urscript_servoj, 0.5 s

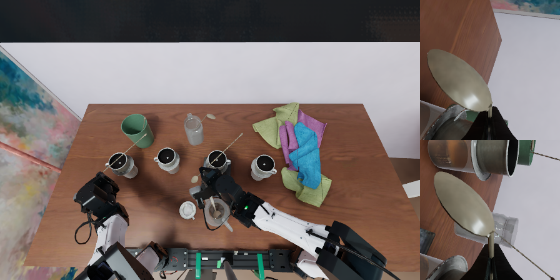R joints 53 92 44 25 9 -87, 299 98 174, 68 63 -38, 27 27 92, 3. L joints 43 75 24 30 6 -93, 284 501 155, 73 57 -37, 24 29 93, 3. Camera 72 57 848, 47 2 -88, 1 -100 -1
servoj([0.9336, 1.5994, 0.7703, 0.4389, 0.1549, -1.5200]) # right
rq_move(248) # right
servoj([0.7460, 1.3127, 0.4198, 0.5183, 0.0977, -1.6288]) # left
rq_move(248) # left

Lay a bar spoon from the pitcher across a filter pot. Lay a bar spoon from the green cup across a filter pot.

servoj([0.9322, 1.5995, 0.7660, 0.4400, 0.1502, -1.5272]) # right
rq_move(255) # right
servoj([0.7452, 1.3159, 0.4184, 0.5239, 0.0906, -1.6312]) # left
rq_move(255) # left
